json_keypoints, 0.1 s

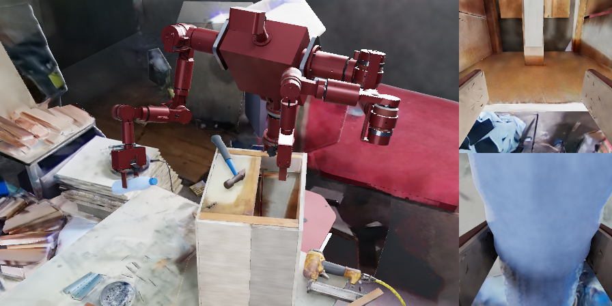R 413 -387 174, 38 24 -89, 92 -20 34, 53. L 428 261 475, 1 -1 -100, -94 -33 -1, 64. Camera 1680 739 1450, -73 -39 -56, -47 88 0
{"right": {"points": [367.1, -415.6, 280.7, 379.6, -379.7, 161.2, 446.3, -394.4, 185.8]}, "left": {"points": [426.8, 262.3, 594.5, 388.0, 247.2, 474.3, 467.7, 275.2, 474.7]}}

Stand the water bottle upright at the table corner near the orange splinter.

{"right": {"points": [365.6, -414.8, 277.6, 395.9, -380.8, 165.5, 425.6, -387.4, 176.1]}, "left": {"points": [426.8, 262.3, 594.6, 388.7, 247.4, 474.4, 467.0, 274.9, 474.8]}}
